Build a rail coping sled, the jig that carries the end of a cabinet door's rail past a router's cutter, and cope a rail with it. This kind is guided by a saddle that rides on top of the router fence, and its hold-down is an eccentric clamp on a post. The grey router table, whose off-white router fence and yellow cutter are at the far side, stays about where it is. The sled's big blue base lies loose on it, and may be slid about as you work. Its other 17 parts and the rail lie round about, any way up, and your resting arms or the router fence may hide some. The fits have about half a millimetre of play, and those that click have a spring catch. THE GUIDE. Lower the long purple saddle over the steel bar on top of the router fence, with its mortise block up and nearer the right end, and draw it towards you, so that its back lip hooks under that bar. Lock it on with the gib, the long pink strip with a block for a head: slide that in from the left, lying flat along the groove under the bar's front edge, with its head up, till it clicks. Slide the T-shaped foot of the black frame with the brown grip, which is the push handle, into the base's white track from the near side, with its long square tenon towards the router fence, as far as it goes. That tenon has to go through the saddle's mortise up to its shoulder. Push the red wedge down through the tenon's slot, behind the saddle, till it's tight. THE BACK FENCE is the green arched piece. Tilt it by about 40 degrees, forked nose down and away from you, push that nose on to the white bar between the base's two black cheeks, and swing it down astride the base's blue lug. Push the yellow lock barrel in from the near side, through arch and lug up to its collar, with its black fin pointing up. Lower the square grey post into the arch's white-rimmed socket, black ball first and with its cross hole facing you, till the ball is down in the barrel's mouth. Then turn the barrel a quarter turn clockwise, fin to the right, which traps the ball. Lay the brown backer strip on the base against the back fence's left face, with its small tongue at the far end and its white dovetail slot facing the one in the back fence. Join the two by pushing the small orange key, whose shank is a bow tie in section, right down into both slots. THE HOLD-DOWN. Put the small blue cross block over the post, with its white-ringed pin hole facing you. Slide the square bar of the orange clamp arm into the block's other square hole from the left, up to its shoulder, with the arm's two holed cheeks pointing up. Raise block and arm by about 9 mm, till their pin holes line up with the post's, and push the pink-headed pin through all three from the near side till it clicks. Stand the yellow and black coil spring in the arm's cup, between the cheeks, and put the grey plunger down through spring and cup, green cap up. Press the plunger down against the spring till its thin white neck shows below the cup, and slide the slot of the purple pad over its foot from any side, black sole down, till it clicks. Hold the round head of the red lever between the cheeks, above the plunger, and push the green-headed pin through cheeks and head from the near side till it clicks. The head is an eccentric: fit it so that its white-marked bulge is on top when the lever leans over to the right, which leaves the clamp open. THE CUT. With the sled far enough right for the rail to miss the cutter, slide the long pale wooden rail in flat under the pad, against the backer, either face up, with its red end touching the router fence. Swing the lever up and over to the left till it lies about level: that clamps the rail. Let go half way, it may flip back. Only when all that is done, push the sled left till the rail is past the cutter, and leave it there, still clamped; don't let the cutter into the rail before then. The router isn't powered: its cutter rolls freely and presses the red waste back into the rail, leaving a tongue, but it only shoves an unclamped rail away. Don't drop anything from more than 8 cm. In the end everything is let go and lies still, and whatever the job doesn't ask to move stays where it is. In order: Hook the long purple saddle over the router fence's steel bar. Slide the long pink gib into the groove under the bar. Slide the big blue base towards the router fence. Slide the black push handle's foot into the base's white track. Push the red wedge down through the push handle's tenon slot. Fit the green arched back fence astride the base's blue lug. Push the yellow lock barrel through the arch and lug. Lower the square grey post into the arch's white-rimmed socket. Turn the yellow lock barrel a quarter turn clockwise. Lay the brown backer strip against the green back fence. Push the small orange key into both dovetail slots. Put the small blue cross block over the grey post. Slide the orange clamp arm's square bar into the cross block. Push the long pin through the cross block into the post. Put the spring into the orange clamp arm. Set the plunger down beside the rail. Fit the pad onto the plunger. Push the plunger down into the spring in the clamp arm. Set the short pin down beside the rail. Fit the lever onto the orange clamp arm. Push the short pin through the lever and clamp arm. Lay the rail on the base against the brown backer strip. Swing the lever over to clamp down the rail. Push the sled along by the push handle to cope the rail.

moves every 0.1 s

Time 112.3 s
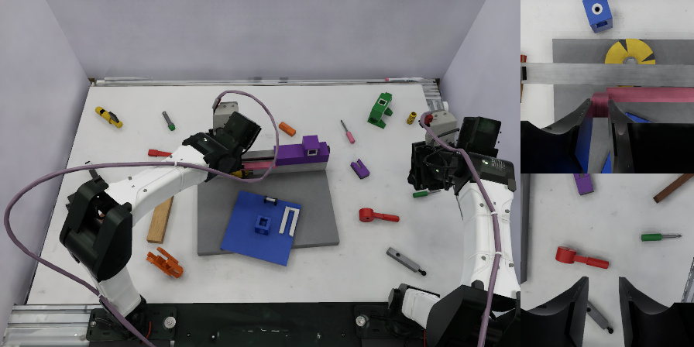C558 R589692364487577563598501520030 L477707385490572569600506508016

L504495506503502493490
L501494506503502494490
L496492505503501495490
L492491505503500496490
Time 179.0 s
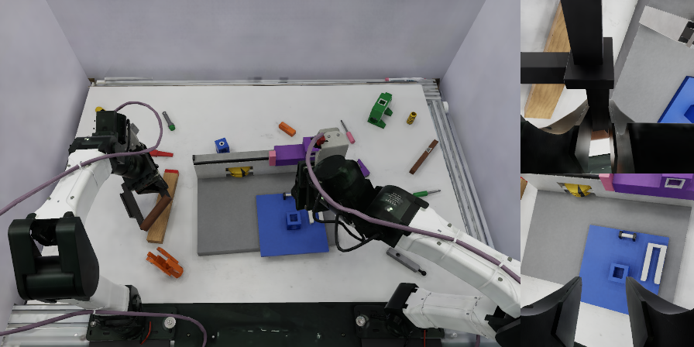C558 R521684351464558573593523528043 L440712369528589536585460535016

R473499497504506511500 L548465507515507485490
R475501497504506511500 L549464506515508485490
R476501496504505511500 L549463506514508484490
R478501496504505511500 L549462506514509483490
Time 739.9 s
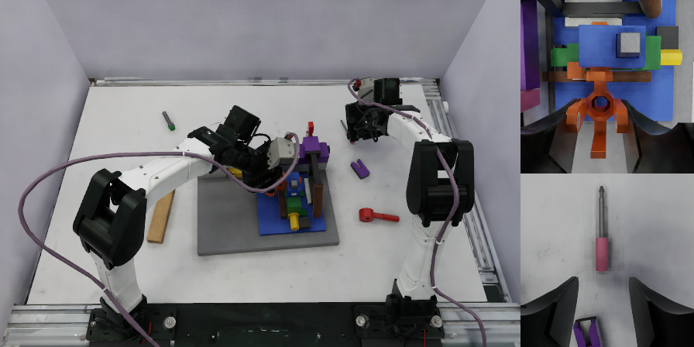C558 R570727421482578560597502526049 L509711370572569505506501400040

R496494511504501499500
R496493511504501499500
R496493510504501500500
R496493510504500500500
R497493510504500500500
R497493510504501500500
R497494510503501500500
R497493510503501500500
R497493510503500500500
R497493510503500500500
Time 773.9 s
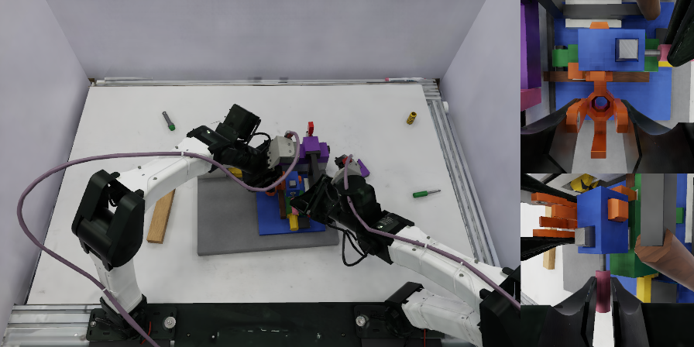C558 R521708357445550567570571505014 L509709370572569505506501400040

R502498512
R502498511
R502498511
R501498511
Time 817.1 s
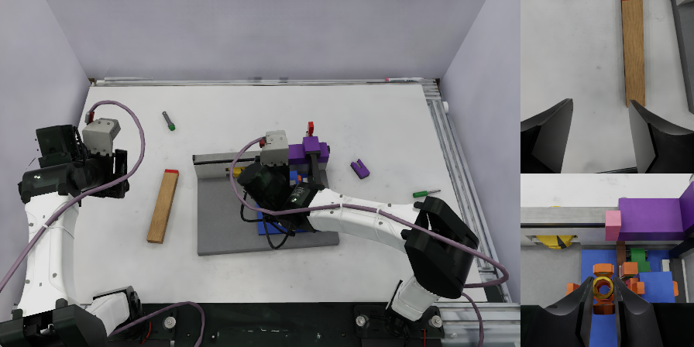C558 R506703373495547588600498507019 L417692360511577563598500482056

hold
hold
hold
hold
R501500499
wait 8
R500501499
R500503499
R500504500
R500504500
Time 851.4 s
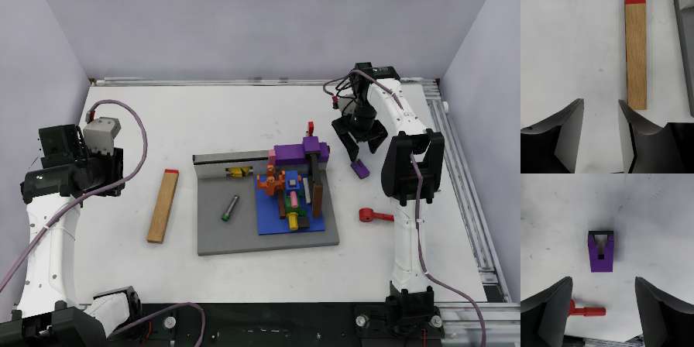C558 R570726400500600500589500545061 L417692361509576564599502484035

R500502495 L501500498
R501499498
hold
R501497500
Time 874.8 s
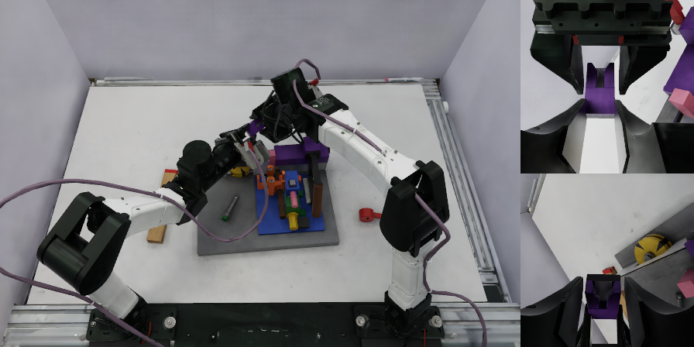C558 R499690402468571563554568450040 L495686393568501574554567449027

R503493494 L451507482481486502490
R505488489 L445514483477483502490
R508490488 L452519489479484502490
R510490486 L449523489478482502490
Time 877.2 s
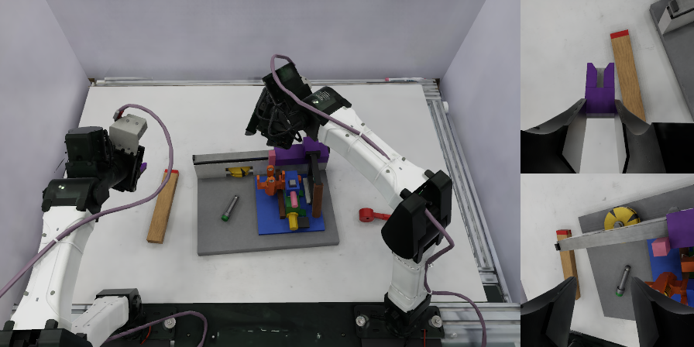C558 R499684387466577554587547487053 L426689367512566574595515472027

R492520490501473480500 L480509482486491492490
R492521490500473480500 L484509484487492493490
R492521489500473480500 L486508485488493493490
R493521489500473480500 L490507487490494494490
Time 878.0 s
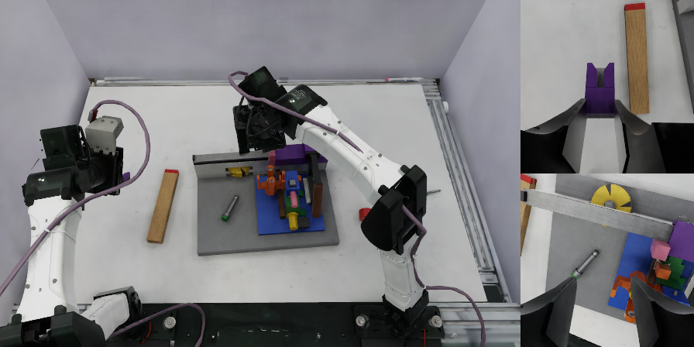C558 R494690381467584542593520532053 L418691362508574566598505482027

R493520489500472482500 L499504494495498497490
R496518493499479486500 L500503495496499497490
R497518492499480487500 L500503496496499497490
R498517492499481488500 L500503496497499497490
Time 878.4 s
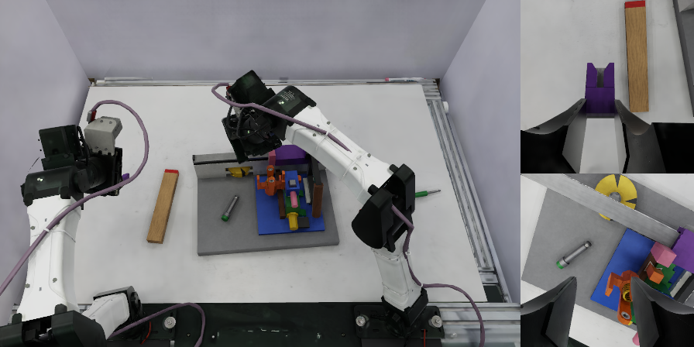C558 R493693379469587538586509550053 L418691361508575566598504482027

R496516493499481488500 L500503496497499498490
R494516493499481489500 L500503496497499498490
R494517492499481489500 L500503496497499498490
R496518491499481488500 L500503496497499498490
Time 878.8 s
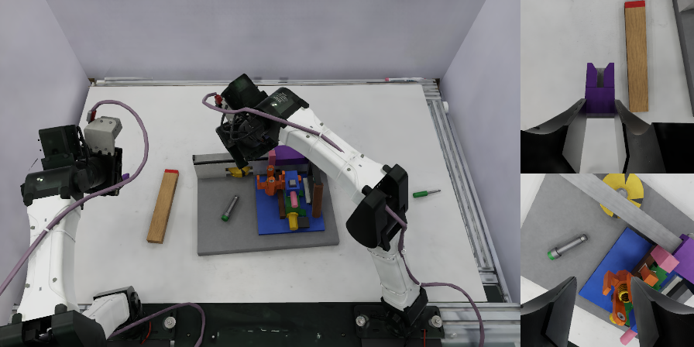C558 R492694377469589534577502563053 L418691361509575566598504482027

R496515493499485490500 L500503496497499498490
R497512496498489493500 L500503496497499498490
R499512498498493494500 L500503497497499498490
R500511499497496495500 L500502498497499498490
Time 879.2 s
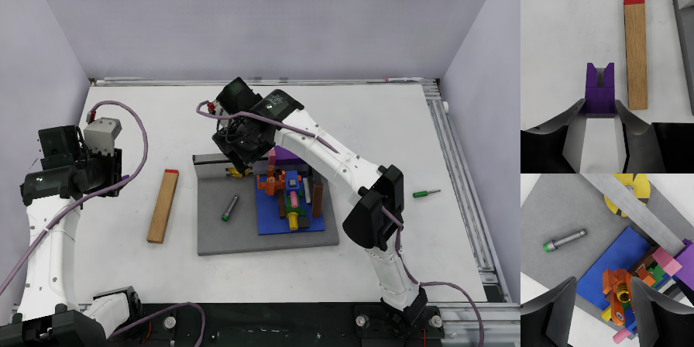C558 R491695375470590532571499570053 L418692361509576565598503483027

R499510500498497496500
R499510500497498496500
R499511500497498496500
R499511500497498497500
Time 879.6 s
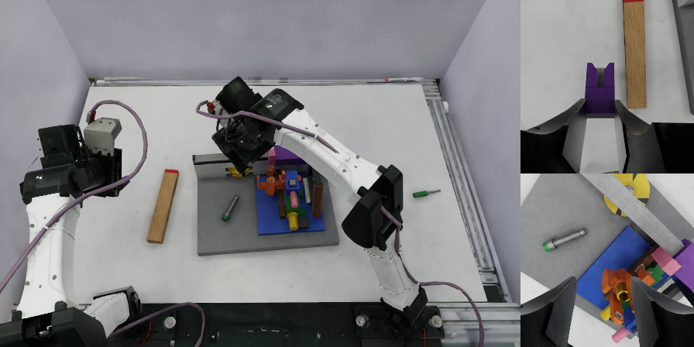C558 R491695376470590532571499570053 L418692361509577564598502483027

R499511500497498497500
R499512500497498497500
R499512500498498496500
R499511500498498496500
R500512500498498496500
R500512500498498496500
R500511500498498496500
R500512500498498496500
R499512500498498496500
R499512500497498496500
R500512500497498496500
R500511500498498496500
R499511500498498497500
R499511500498498497500
R499511500498498497500
R499511500498498497500
R499511500498498497500
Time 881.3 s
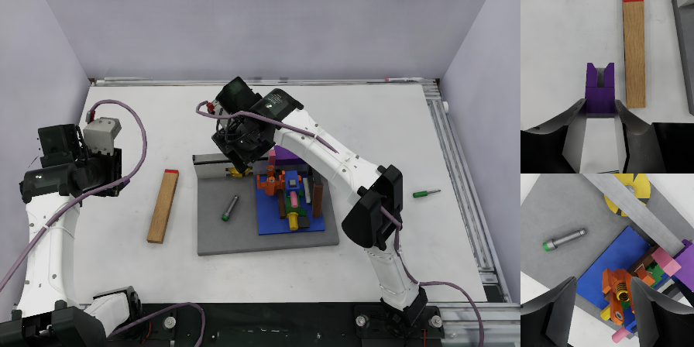C558 R491695375470590532570498571053 L418692361509577563599502483027

R499511500498498497500
R497513497498491494500
R495512493499485492500
R494509490500478490500
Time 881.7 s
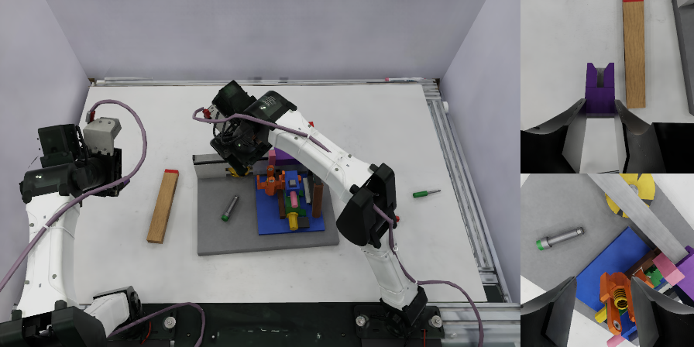C558 R490699375473592528565496576053 L418692361509577563599502483027

R493507487501475490500
R494506486501473490500
R496507486501473489500
R496508487501472489500
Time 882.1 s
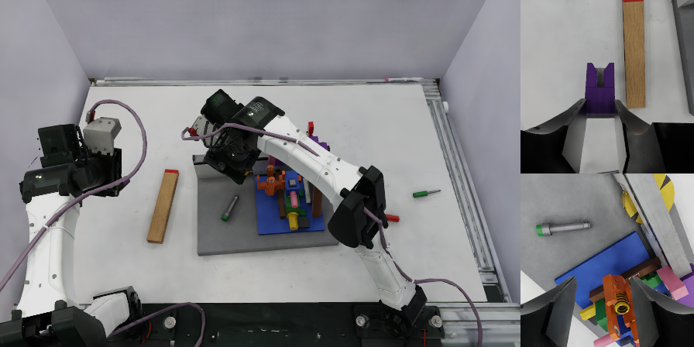C558 R488702372475594523543489590053 L418692361510577563599502483027

R496508488500472490500
R496509487500472490500
R496508488500472490500
R496508487500472490500
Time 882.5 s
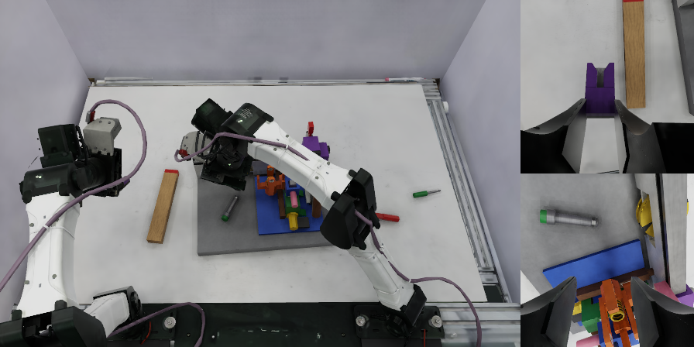C558 R486705369478596518517486597053 L418692361510577563599502483027

R495508487499472491500
R496509486499471491500
R497509486498471491500
R497509486498471491500
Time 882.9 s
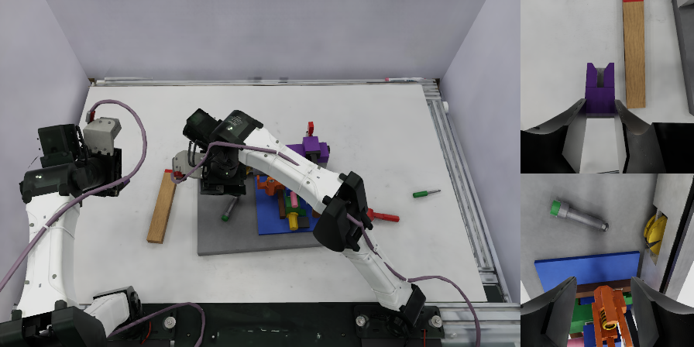C558 R484707366481597513490485598053 L418692361510577563599502483027

R496508486498471492500
R496509486498471492500
R497509485498471492500
R496508486498471492500
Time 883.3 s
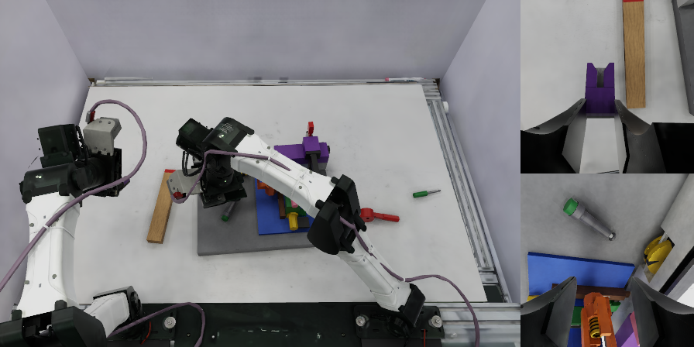C558 R482710363485598508463487592053 L418692361510577563599502483027

R496509485497471492500
R497509485497471493500
R498510485496471492500
R499509485496472493500
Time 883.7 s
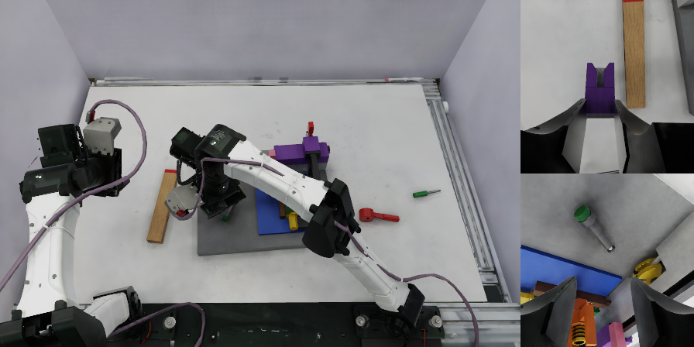C558 R479712360488599504439489579053 L418692361510577563599502483027

R500511485495473492500
R500511485495475493500
R500509485495477493500
R500507486495479494500
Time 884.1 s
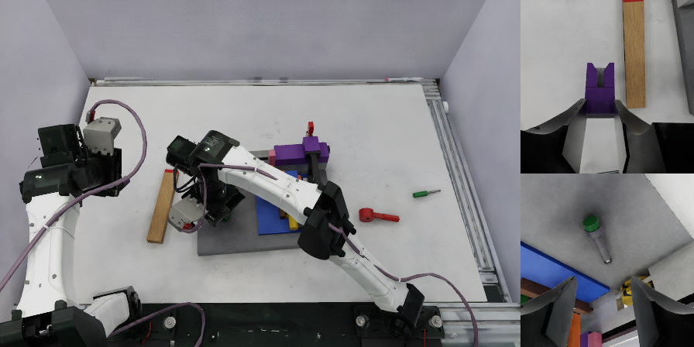C558 R478715358492600501423493563053 L418692361510577563599502483027

R500506486495480495500
R501506487495482495500
R503506487495483495500
R503507488495486495500
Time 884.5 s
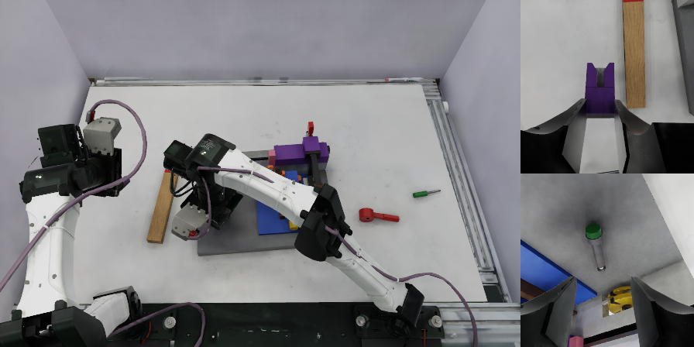C558 R476716357494600498413495549053 L418692361510577563599502483027

R503507488495487495500
R504509489496491496500
R504509490496494496500
R505509491496497497500
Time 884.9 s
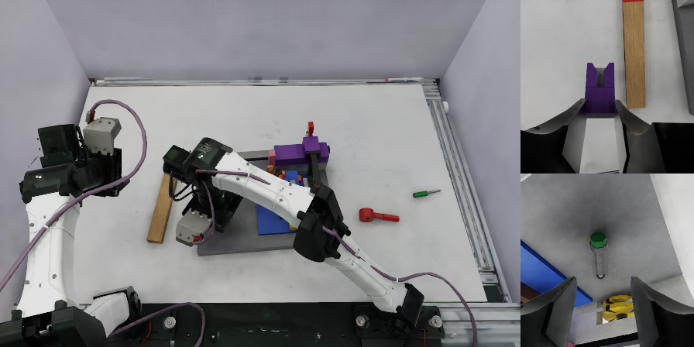C558 R477719356497600496409499542053 L418692361510577563599502483027

R504505492497499498500
R504504493497499498500
R504500493
R504498493
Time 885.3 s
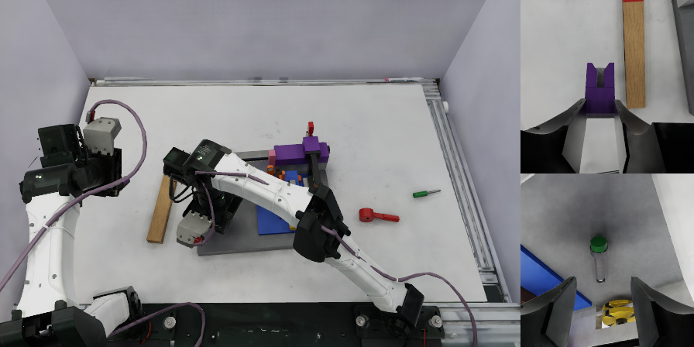C558 R477720356498600495409500541053 L418692361510577563599502483027

R504498493
R504498493
R505498493
R505498492
R505498492
R505498492
R505498492497500498500
R506498492497500498500
R505498492497500498500
R505498493
R505498493
R505498493
R504498493
R504498493
R505498493
R504497493
R504498493
R505498493
R504498493
R504498493
R505498493
R505498493
R505503493498500499488
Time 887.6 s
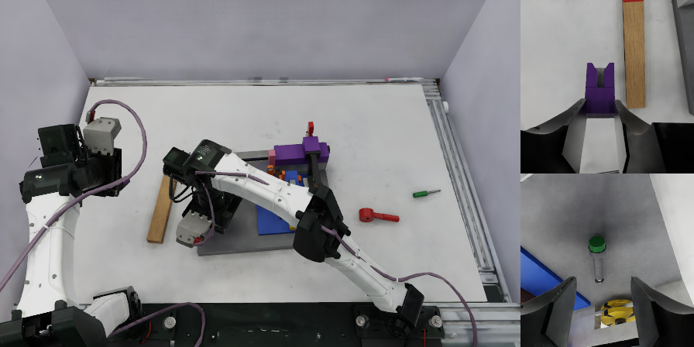C558 R476720356497600496409499541052 L418692361510577563599502483027

R505509494498500499488
R505514494498500499491
R502508497
R499498498
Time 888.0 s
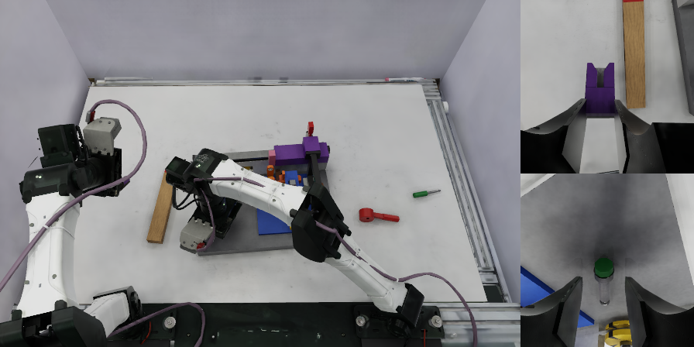C558 R478729355501600494409504541042 L418692361510577563599502483027

R499494498501500503500
R500493498
R502495496
R503496496
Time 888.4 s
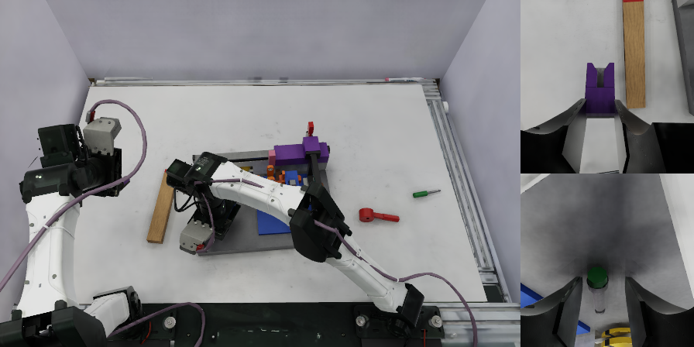C558 R477732355500600494409502541042 L418692361510577563599502483027

R503495496
R503494496
R503493495
R503494495
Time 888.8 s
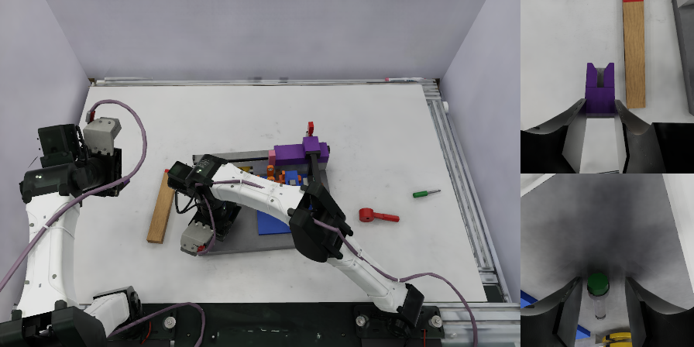C558 R477733355499600495409502541042 L418692361510577563599502483027

R503494495
R504494495
R504494495
R504494495
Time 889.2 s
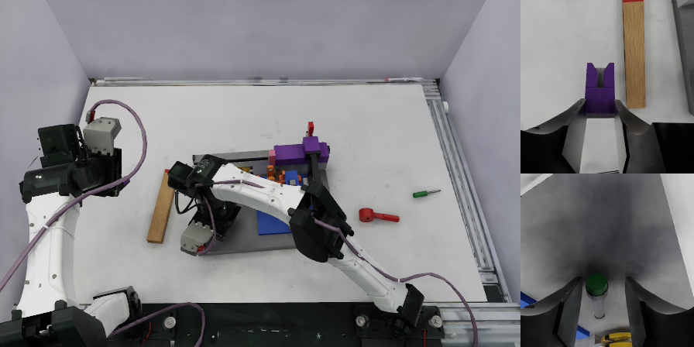C558 R477733356499600495409501541041 L418692361510577563599502483027

R504494495
R505494495
R505494494
R506494494
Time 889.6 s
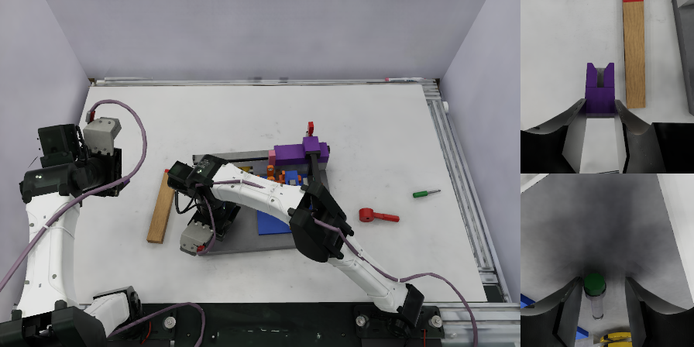C558 R476733356498600495409500541041 L418692361510577563599502483027

R506494494
R506494494
R506494494
R506494494
R504494495
R503494496
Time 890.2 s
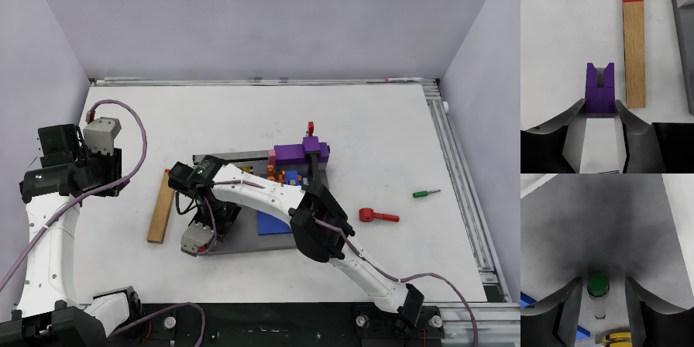C558 R477733355498600495409500541041 L418692361510577563599502483027

R502494497
R502494497
R502494497
R502494497
R503494497
R503494497
R503494497
R502494497
R502494497
R502494497
R502495498
R503493497
R503491496
R503491496
R503492497
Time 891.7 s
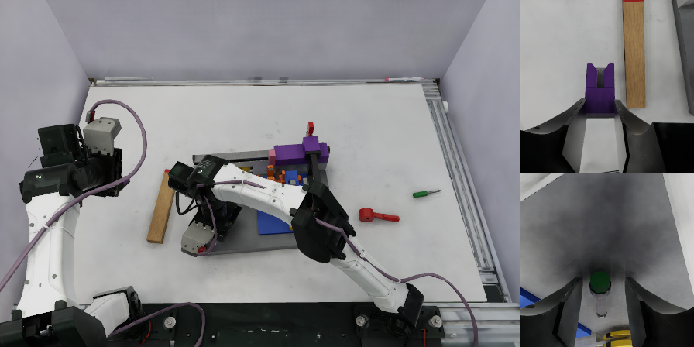C558 R477732355498600495409500541041 L418692361510577563599502483027

R502494497
R503496497
R503496497
R502496497
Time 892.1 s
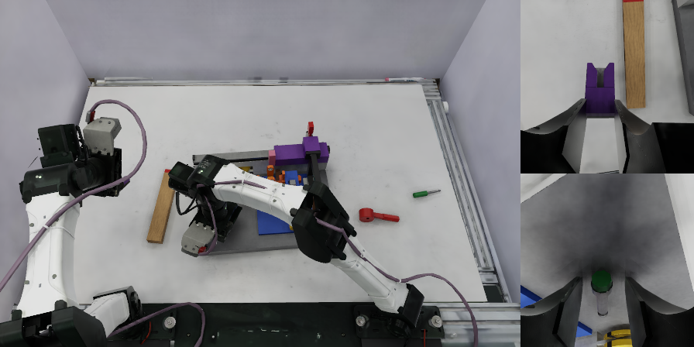C558 R477732355499600495409501541041 L418692361510577563599502483027

R502495498
R501495498
R501495498
R501495498
R501495498
R501495498
R501495498
R500495499
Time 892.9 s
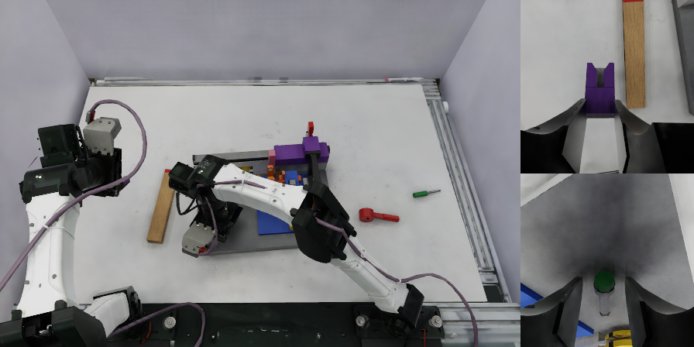C558 R478732354499600495409502541041 L418692361510577563599502483027

R499495499
R499496500
R499497500
R499496500
R499496500
R499496500
R499496500
R499497500
R499497500
R499497500
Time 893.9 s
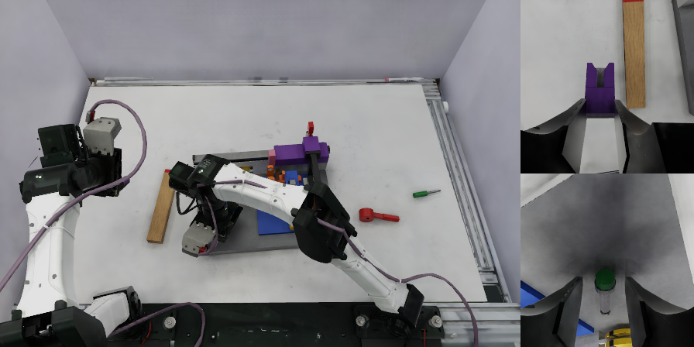C558 R478731354499600494409501541041 L418692361510577563599502483027

R499498500
R499499500500500501460
R499499500500500501460
R499499500500500501472
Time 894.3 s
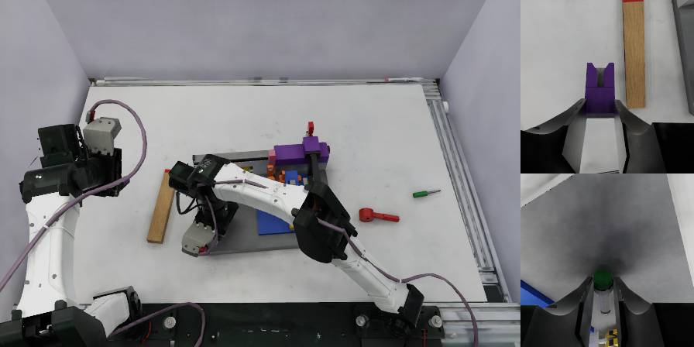C558 R478731354499600494409501541019 L418692361510577563599502483027

R499499501500500500481
R500500501500500500481
R500500501500500500481
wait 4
R500490501
R500480501
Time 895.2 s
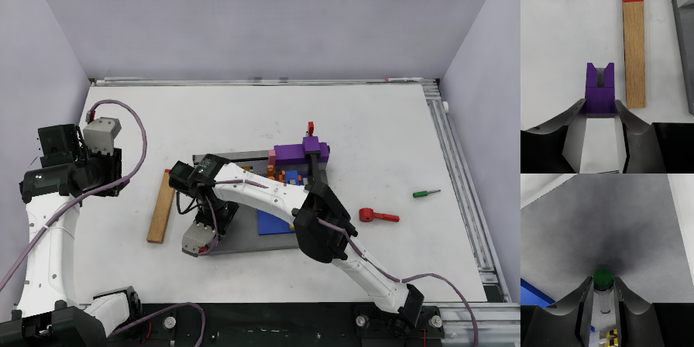C558 R478730354499600494409501541019 L418692361510577563599502483027

R499472503501502501490
R497468504503503502490
R499476509506507502490
R500483513510512503490
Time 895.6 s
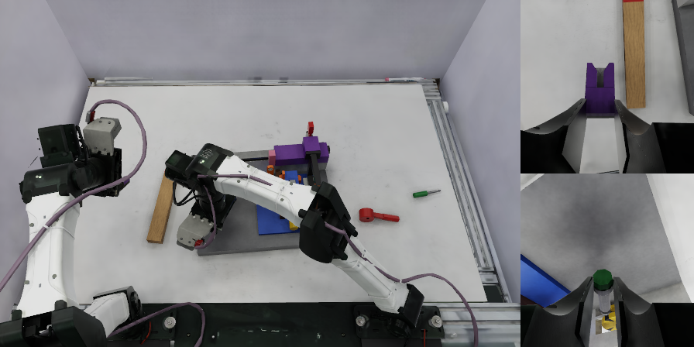C558 R476721355495600497410497542019 L418692361510577563599502483027

R499484519514517505490
R497479523517519508490
R494476525519521511490
R492477526520522512490
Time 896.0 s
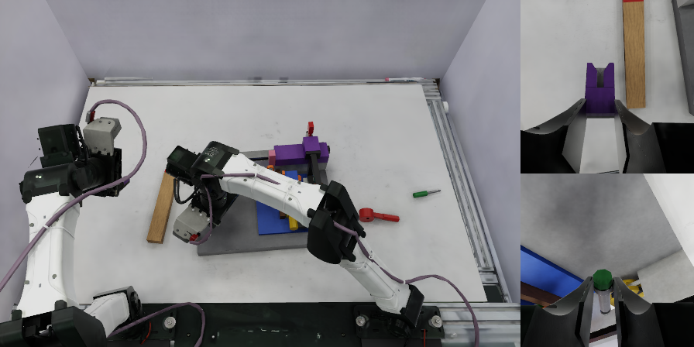C558 R477716359490599509417487555019 L418692361510577563599502483027

R492480526519522513490
R491481526519522514490
R493481526519523515490
R493478526519523517490
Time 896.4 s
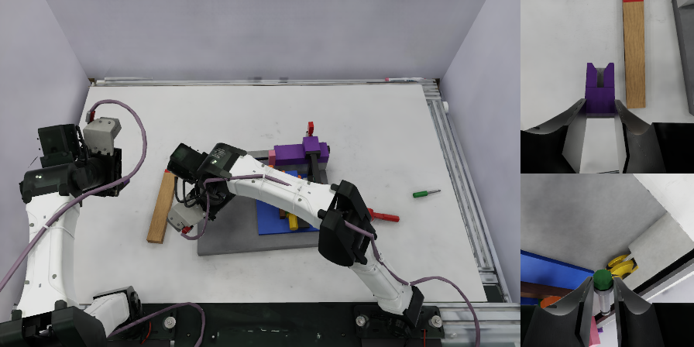C558 R477711363484595525430471566019 L418692361510577563599502483027

R492476524518523518490
R492474524518523519490
R493474523518523520490
R495475522517523521490
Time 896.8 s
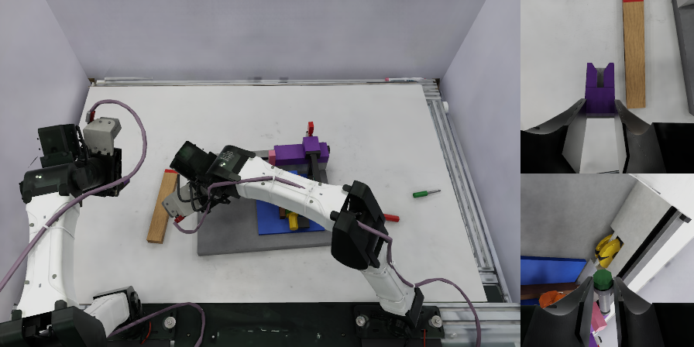C558 R477705367477589540448454572019 L418692361510577563599502483027

R496475520517523521490
R495473521517523523490
R496472520517523524490
R497472519516523524490
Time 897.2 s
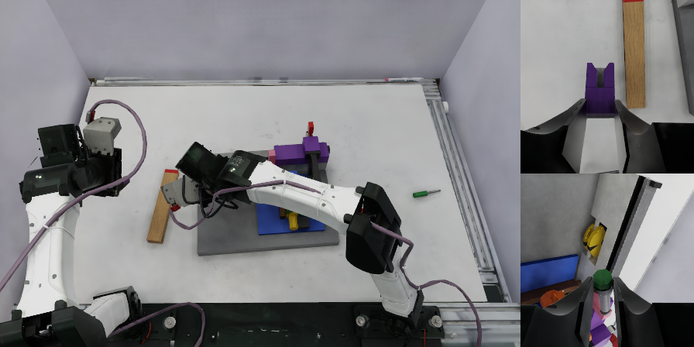C558 R478700370472580553470440574019 L418692361510577563599502483027

R498472518515523525490
R499471517515523526490
R501472515515522526490
R502472514515522527490
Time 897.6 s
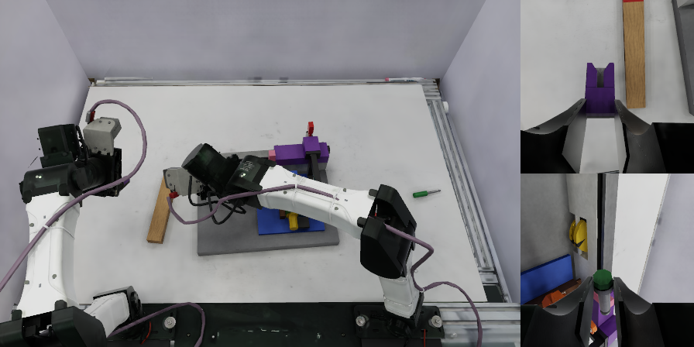C558 R480695372469569565493430571019 L418692361510577563599502483027

R502472514514522528490
R503472514514522529490
R504472513514522529490
R506473512513521529490
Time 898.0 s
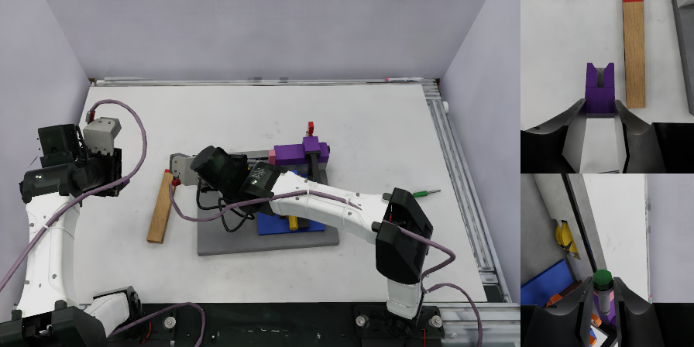C558 R482690373468558575518426564019 L418692361510577563599502483027

R506472510513521530490
R507472509513521531490
R509473508512521531490
R510474508512520532490
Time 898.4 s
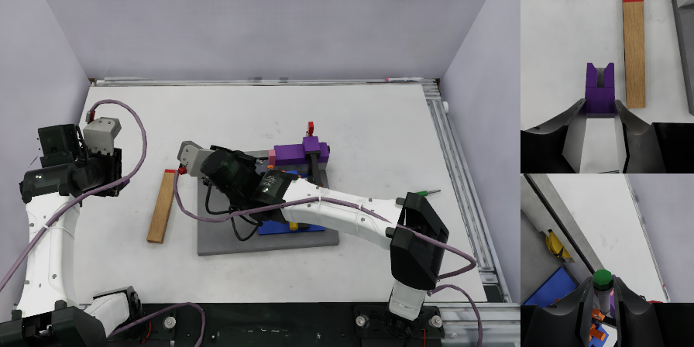C558 R485686373469545584543428555019 L418692361510577563599502483027

R511475507512520532490
R512476506512519532490
R513476505511519533490
R514477504511519533490
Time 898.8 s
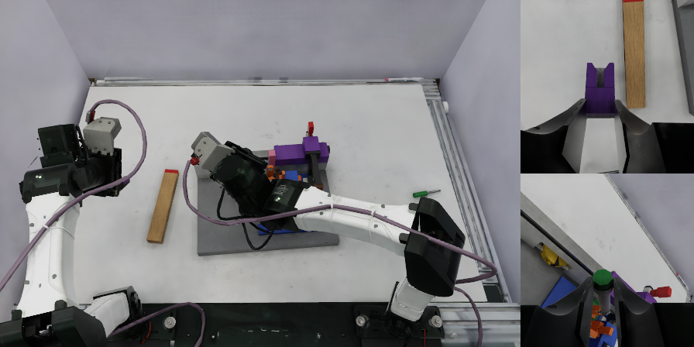C558 R490682373472533590564437543019 L418692361510577563599502483027

R515477503510518533490
R515478503510518533490
R516480502510517533490
R516482501510517532490
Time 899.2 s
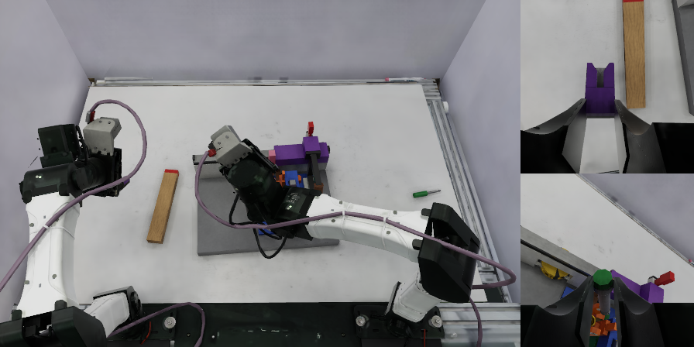C558 R494678373477522595582452531019 L418692361510577563599502483027

R516484500509515531490
R516485500508514530490
R516486500508513528490
R515487500507513527490
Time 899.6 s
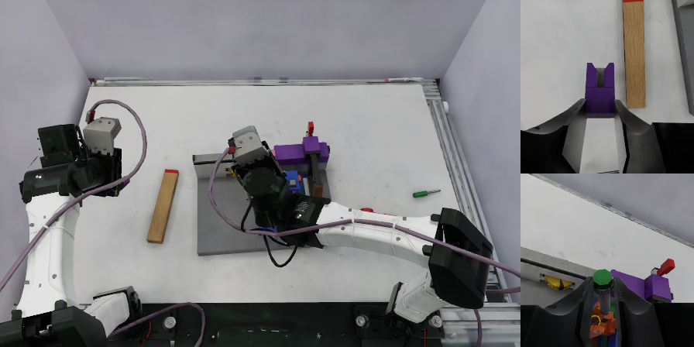C558 R499675372482513598593469521019 L418692361510577563599502483027

R514489500507512525490
R513491499506511523490
R512493499506510521490
R511493499505509519490
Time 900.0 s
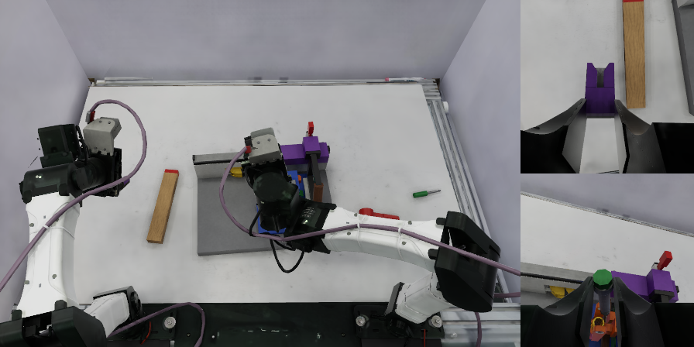C558 R502674371487507599598483514019 L418692361510577563599502483027

R510494500505508518490
R509496500504508516490
R508502500504507514490
R506507500503506511490
